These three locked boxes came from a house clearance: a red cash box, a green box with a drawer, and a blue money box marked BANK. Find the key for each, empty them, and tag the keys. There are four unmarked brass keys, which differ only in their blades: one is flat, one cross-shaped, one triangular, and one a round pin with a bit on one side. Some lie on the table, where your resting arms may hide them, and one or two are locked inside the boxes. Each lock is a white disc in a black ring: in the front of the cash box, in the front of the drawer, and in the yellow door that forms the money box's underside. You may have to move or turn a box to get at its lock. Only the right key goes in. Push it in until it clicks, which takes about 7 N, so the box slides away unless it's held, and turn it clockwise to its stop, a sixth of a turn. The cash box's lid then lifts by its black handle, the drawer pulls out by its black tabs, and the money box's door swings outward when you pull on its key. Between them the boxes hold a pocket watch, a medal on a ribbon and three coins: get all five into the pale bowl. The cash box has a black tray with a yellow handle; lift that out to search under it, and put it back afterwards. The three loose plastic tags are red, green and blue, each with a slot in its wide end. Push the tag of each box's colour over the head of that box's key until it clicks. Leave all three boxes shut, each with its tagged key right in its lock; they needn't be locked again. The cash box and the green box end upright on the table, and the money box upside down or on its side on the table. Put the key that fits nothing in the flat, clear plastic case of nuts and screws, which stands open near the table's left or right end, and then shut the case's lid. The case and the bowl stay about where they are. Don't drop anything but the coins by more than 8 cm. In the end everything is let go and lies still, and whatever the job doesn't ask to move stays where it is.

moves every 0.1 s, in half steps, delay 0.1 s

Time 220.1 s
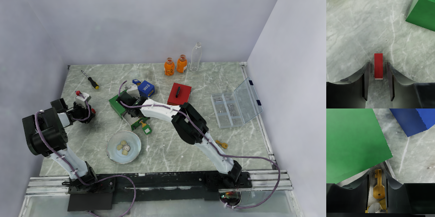C558 R467733390490576564596489527023 L404733387538557573589500454032

R503502501
hold
R502502499
R501502497
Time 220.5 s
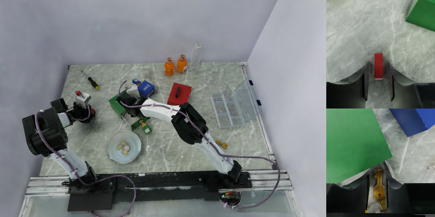C558 R466733390491576564596489527023 L404733387538557573589500454032

hold
R501502497498498501477 L500500500500500500468
R504502498498498501477 L500500500500500500468
R502502499498498501486 L500500500500500500480
